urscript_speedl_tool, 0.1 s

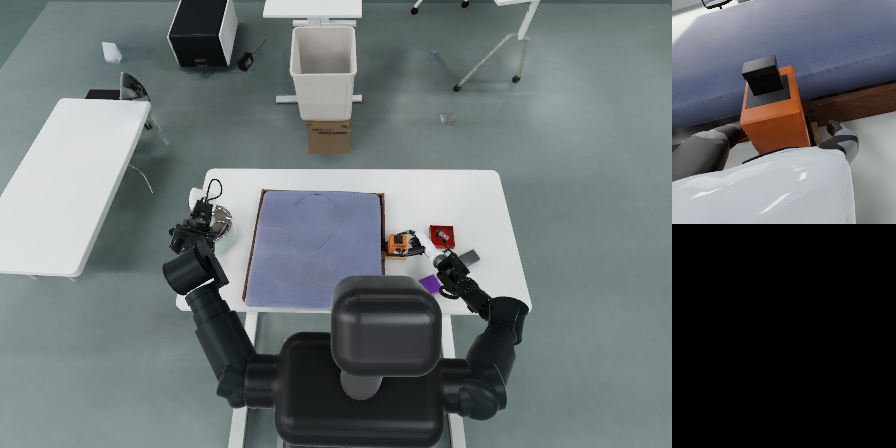R 206 1176 608, -92 38 3, 12 22 97, 59, tips 9 145 168, 8 216 171, -6 152 121, -27 157 118, -48 161 114. L -445 1064 671, -25 97 6, 20 0 98, 48, tips 38 120 190, 41 181 195, 43 128 145, 61 132 143, 79 133 137. Camera 1241, -1 86 50, 100 1 0

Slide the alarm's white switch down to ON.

speedl(in_tool([-0.006, 0.007, 0.003, 0.00, 0.00, 0.00]), a=5) # right
rq_move(0) # right
set_thumb([0.000, 0.000, 0.000]) # right
set_index([0.000, 0.000, 0.000]) # right
set_middle([0.000, 0.000, 0.000]) # right
set_ring([0.000, 0.000, 0.000]) # right
set_little([0.000, 0.000, 0.000]) # right
speedl(in_tool([0.000, 0.000, 0.000, 0.00, 0.00, 0.00]), a=5) # left
rq_move(52) # left
set_thumb([0.000, 0.000, 0.000]) # left
set_index([0.000, 0.000, 0.000]) # left
set_middle([0.000, 0.000, 0.000]) # left
set_ring([0.000, 0.000, 0.000]) # left
set_little([0.000, 0.000, 0.000]) # left
